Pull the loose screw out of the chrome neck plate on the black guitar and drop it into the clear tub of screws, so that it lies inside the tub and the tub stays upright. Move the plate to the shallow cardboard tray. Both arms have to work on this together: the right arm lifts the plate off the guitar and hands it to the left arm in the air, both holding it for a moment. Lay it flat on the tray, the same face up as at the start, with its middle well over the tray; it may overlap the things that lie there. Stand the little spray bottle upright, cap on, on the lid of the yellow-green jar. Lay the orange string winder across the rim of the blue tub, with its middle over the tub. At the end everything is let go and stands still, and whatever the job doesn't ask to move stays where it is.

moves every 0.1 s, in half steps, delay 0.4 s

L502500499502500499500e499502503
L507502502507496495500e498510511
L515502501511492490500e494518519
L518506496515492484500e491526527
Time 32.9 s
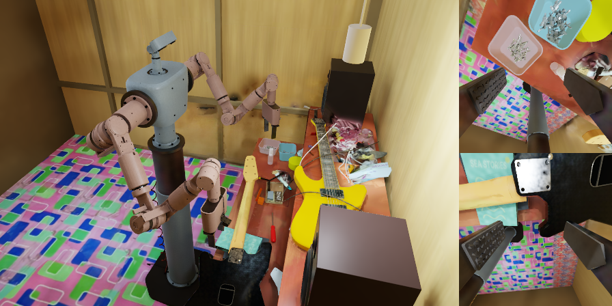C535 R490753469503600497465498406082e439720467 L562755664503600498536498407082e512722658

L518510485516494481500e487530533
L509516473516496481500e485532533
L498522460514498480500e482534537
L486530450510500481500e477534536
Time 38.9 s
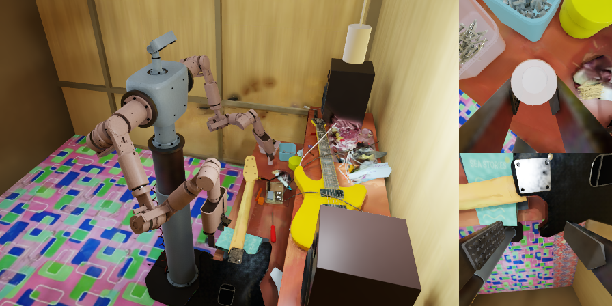C535 R490753469502600497465498406082e439720467 L564783645535592516541500409027e499741681

L503472503
L509460501
L518450497
L522446496
L520454497
L516464498
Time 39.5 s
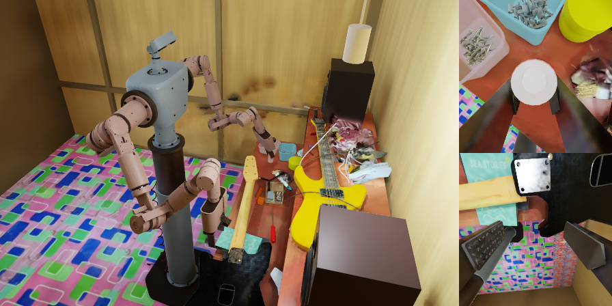C535 R490753469502600497465498406082e439720467 L564779645535592515541500409027e501739680

L507482502
L501496502
L497502503
L498504505
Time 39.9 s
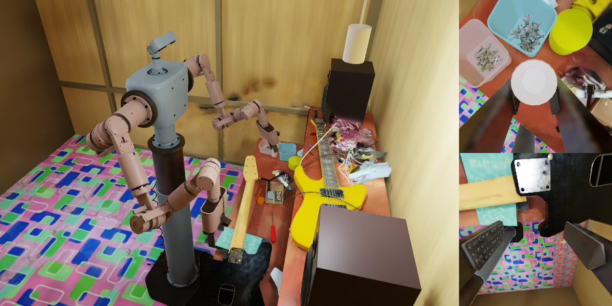C535 R490753469502600497465498406082e439720467 L569768644535592515541499409027e507735677

L498502505
L497502503
L497502503
L498504505
L498504505
L497502503
L497502503
L498502505
L498502505
L497504503
L497504503
L498502505
L498502505
L497504503
L497504503
L498502505
L498502505
L497502503
L497502503
L499502503
L498504505
L512504498503504501500e510494505
L550506479504516499500e536476512
L592510466504526499500e563456526
L613512471503528501500e579438535
L614508485501524502500e578430537
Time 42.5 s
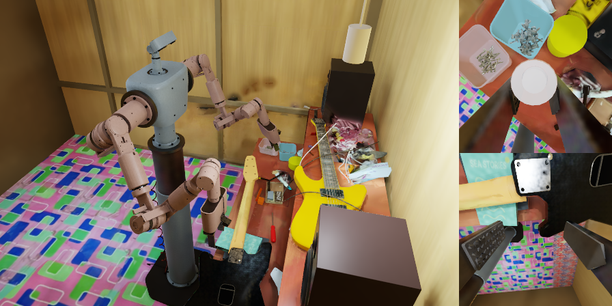C535 R490753469502600497465498406082e439720467 L570767643535592515540499408027e510733676

L598504500498516501500e564438536
L565500508498506501500e539458526
L525500510e515482512
L503502507
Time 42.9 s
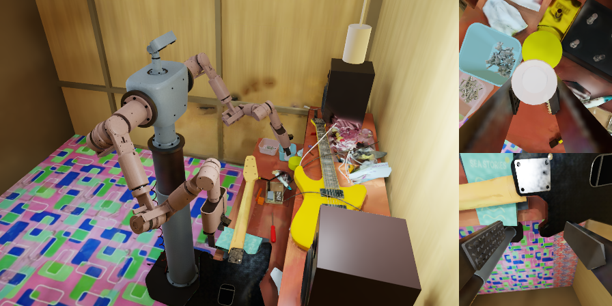C535 R490753469502600497465498406082e439720467 L588769636538592509521501402027e521724680

L499502503
L497502503
L498502505
L498504505
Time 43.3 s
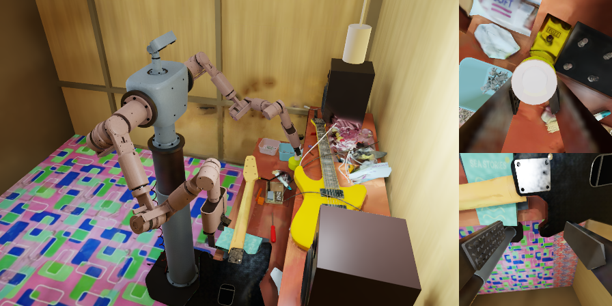C535 R490753469502600497465498406082e439720467 L600769636538592507516500401027e529716684

L497504503
L497502503
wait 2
L499504503
L499506503
L501506502
L500506500
L500504500
L499504503
L499506503
L500506500
L500504500
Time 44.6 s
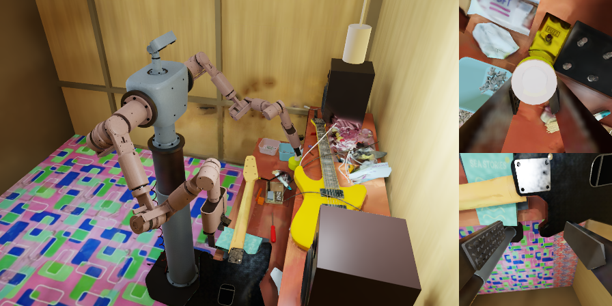C535 R490753469502600497465498406082e439720467 L600770636538592506516500401027e529716684

L498504501
L499506503
L501506502
L500504500
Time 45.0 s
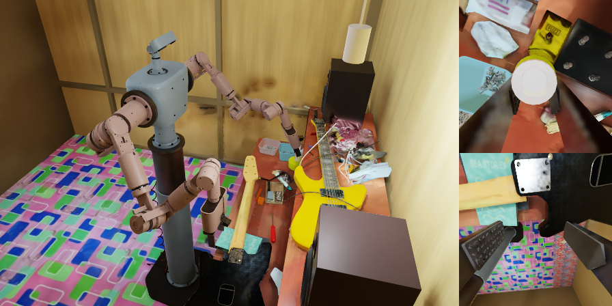C535 R490753469502600497465498406082e439720467 L600771636538592506516500401027e529716684

L500504500
L500504500
L500500500
hold
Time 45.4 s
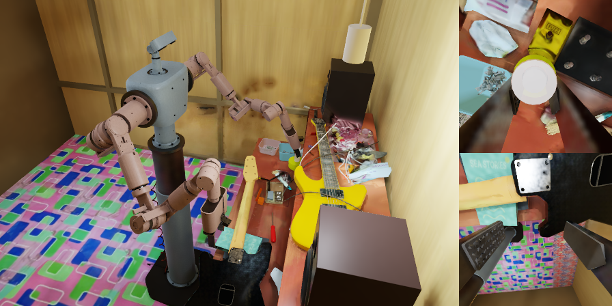C535 R490753469502600497465498406082e439720467 L600772636538592506516500401027e529717684

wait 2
L500502500500500500526
L500502500500500500526
L500500500500500500508
hold
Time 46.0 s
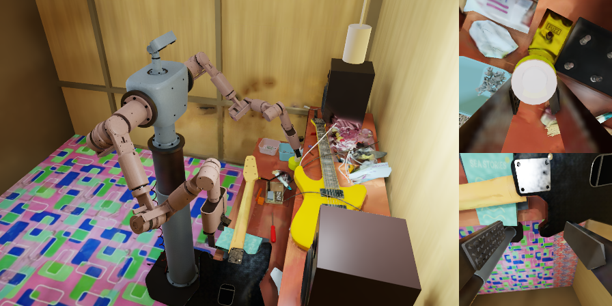C535 R490753469502600497465498406082e439720467 L600772636538592506516500401027e528717684

hold
hold
L494486500
L489470498
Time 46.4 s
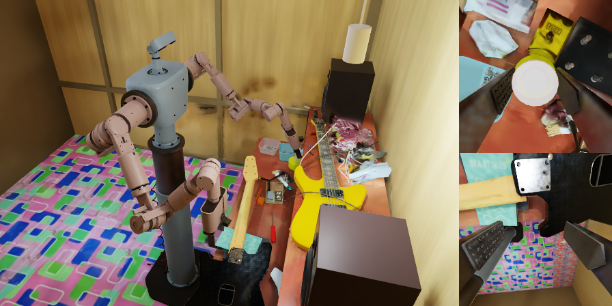C535 R490753469502600497465498406082e439720467 L600772636538592506516500401052e529717684

L483454496
L480444497
L479444495
L481446494
L483456496
L488466496
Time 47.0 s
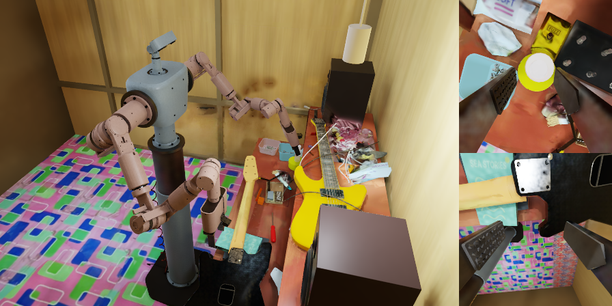C535 R490753469502600497465498406082e439720467 L597766636537592507517501401052e529716684

L495482498
L499494498
hold
hold
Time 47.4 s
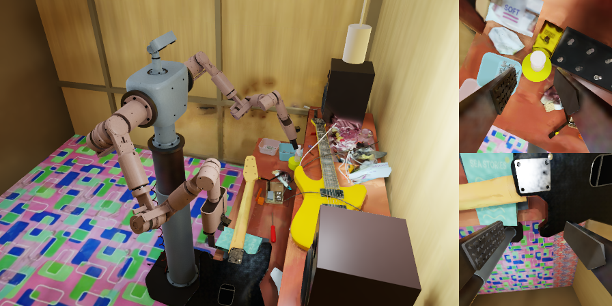C535 R490753469502600497465498406082e439720467 L593756636538592507516501401052e531714682

R506500498e501496497
R518504497502500499500e503488490
R534508494504500500500e505476479
R546510485507500502500e508464469
R552512479509504501500e508456463
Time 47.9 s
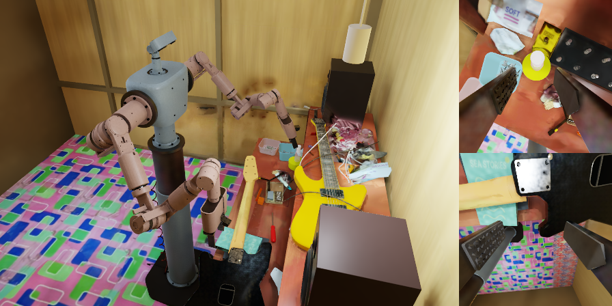C535 R490753469502600497465498406082e439719467 L592754635538592507516501401052e531713682

R552516474511510500500e504450460
R548520467511516500500e502448461
R540518459511520500500e501446461
R534516453509522501500e498448465
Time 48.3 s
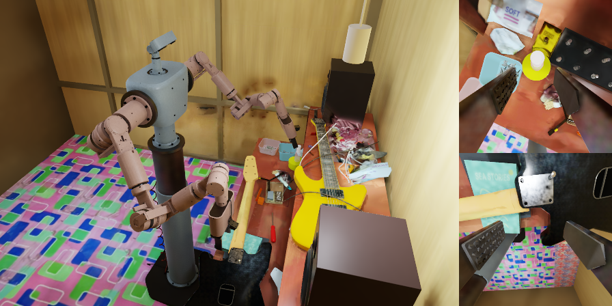C535 R499756467502600502464502407082e441713461 L592754635538592507516501401052e531713682

R527512452506524500500e498456471
R519506459504520499500e496468478
R511504472504512499500e495480487
R504502488e497492493
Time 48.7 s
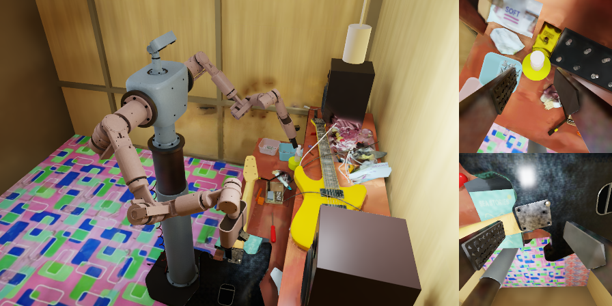C535 R508760460502600509453509412082e441704455 L592754635538592507516501401052e531713682

hold
hold
hold
hold
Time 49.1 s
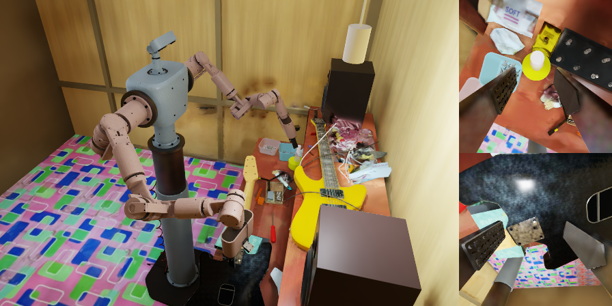C535 R511762453504599512443512419082e440698451 L592754635538592507516501401052e531713682

R500502500498500501488
R501506502498500501488
R501510502500500500477
R503514501500502500480
R501516502498502501475
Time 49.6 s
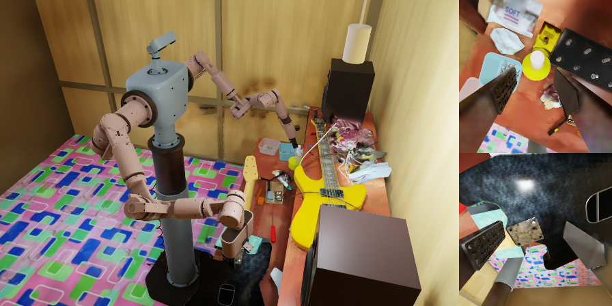C535 R511762453504599512443512419078e440697450 L592754635538592507516501401052e531713682

R501514504499500503480
R501516504501500502488
R501518504500500500493
R501514502
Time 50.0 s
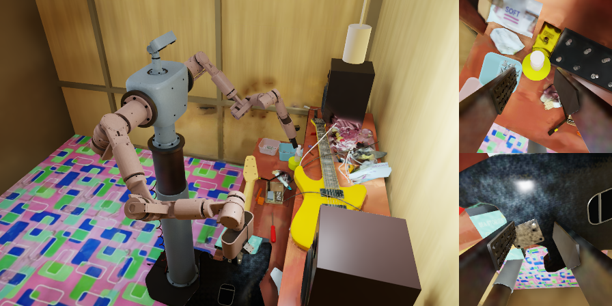C535 R511763453505599511442512419044e440698451 L592754635538592507516501401052e531713682

R501514502
R501516502
R498510501
hold
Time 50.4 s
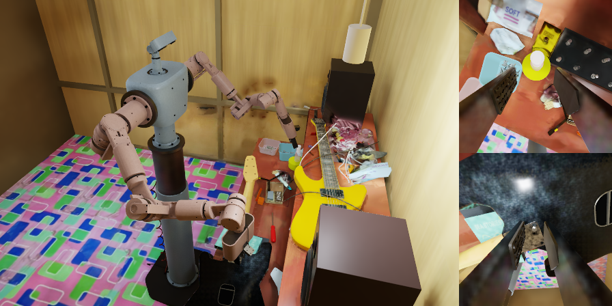C535 R512767454504599511441511420025e441699452 L592754635538592507516501401052e531713682

R500500500500500500476
R500500500500500500476
R500500500500500500495
R500500500500500500495
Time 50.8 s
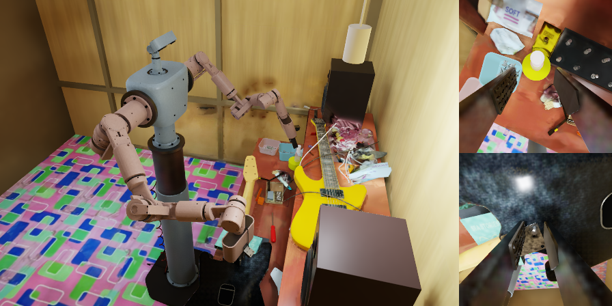C535 R512769454504599511441511420025e440700452 L592754635538592507516501401052e531713682

R500500500500500500495
R500492500
R499484498
R499486498
R499484498
R499482498
R500480496
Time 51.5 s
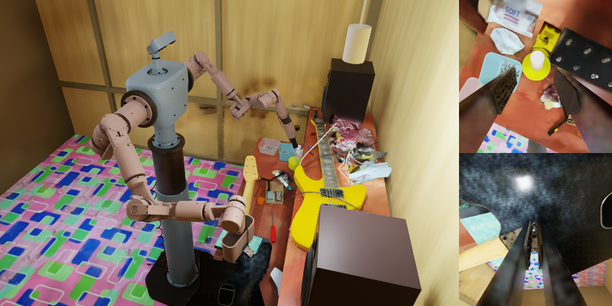C535 R512768454504599511442511420006e440700452 L592754635538592507516501401052e531713682

R500480496
R499486498
R500486500
R499482498
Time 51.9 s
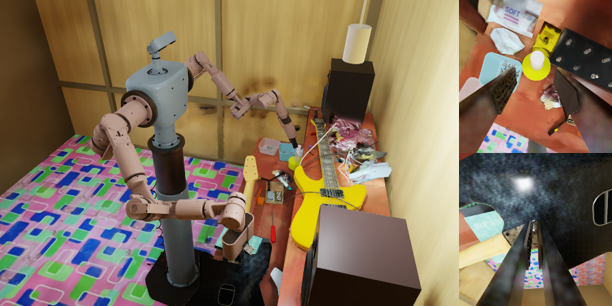C535 R511765454503599511442511419006e441699452 L592754635538592507516501401052e531713682

R501480497
R501480497
R499486498
R499486498
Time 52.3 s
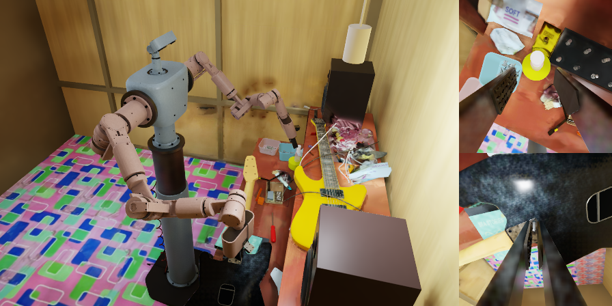C535 R511761453503599511442511419006e441697451 L592754635538592507516501401052e531713682

R499484498
R499484498
R499492498
hold
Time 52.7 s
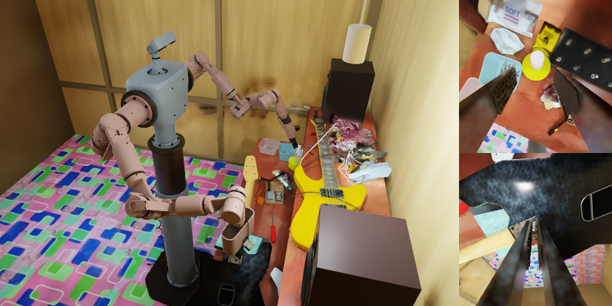C535 R511758453503599511442511419006e442695450 L592754635538592507516501401052e531713682

hold
hold
R522496526502498495495e509498507
R574488601509490484495e528498524
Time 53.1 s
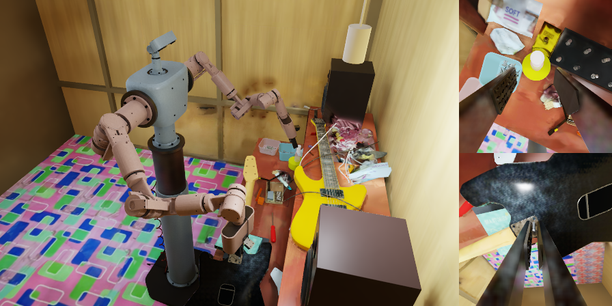C535 R511756453504599511442511419006e442694451 L592754635538592507516501401052e531713682

R623472700521482471495e552498547
R638446790534476464495e567494567
R577460689520484480495e542494544
R552446715525482482495e544490550
R544414814544480480495e558486570
R516438716527482488495e540490549
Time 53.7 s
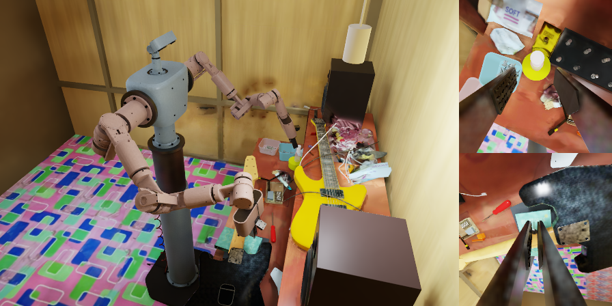C535 R533750490520594526453533418006e450694458 L592754635538592507516501401052e531713682

R489444683523484494495e534486545
R474432712531486497495e534484551
R468444666525486497495e526488542
R485478563508494499495e511496517
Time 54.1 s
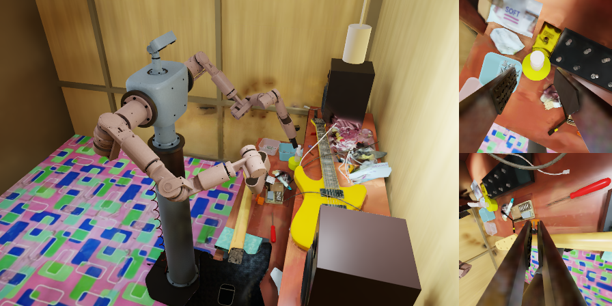C535 R541738534526584547466553423006e459692468 L592754635538592507516501401052e531713682

R498496511
hold
hold
hold
